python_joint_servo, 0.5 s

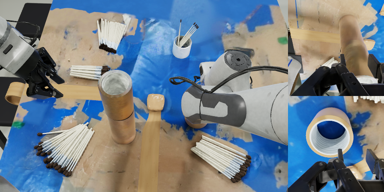R joints 18 -12 -5 -159 9 155 -49, 400 -191 140, 11 12 -99, -80 60 -2, 40. L joints -33 -56 25 -146 0 101 65, 305 223 403, 4 -37 -93, 99 12 0, 41. Camera -60 -23 993, 51 3 -86, 5 -100 0
right.servo_j([0.315, -0.217, -0.080, -2.781, 0.153, 2.708, -0.847])
right.gripper.move(0.040)
left.servo_j([-0.574, -0.978, 0.428, -2.555, -0.008, 1.771, 1.138])
left.gripper.move(0.041)

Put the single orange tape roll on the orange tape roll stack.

right.servo_j([0.306, -0.109, -0.067, -2.753, 0.125, 2.741, -0.792])
left.servo_j([-0.574, -0.981, 0.428, -2.559, -0.008, 1.774, 1.138])
left.gripper.move(0.040)
